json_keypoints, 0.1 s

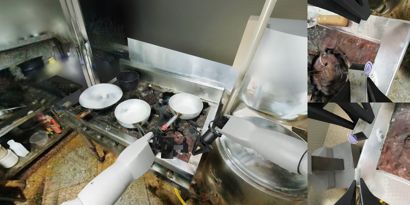R 597 -145 89, -31 61 -73, 86 -15 -50, 5. L 614 -53 82, 30 -56 -77, -89 12 -43, 22. Base. Camera 153 58 790, 77 0 -63, 0 -100 -1
{"right": {"points": [634.4, -218.3, 176.4, 586.1, -143.0, 95.5, 607.6, -146.8, 83.0]}, "left": {"points": [577.9, 14.0, 174.7, 595.1, -50.7, 73.0, 632.3, -55.6, 90.9]}, "base": [0.0, 0.0, 0.000]}

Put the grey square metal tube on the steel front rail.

{"right": {"points": [629.9, -210.4, 177.1, 583.5, -135.4, 95.1, 600.6, -138.4, 85.2]}, "left": {"points": [575.3, 15.0, 175.6, 602.3, -52.0, 79.3, 620.1, -54.4, 88.1]}}
